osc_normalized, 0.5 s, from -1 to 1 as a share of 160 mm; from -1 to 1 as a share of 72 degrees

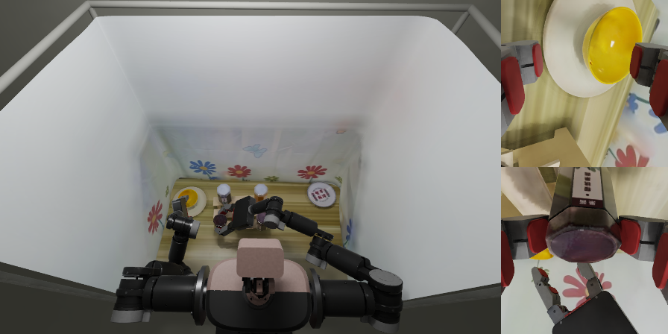R 378 201 126, 6 67 -74, -100 10 1, 56. L 475 398 82, 52 12 -84, 82 18 54, 106. Camera -84 18 1314, 57 2 -82, 2 -100 0

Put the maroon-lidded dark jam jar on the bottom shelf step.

[-0.006, 0.004, 0.016, 0.004, 0.000, 0.001, -1.00, 0.000, 0.000, 0.000, 0.000, 0.000, 0.000, -1.00]
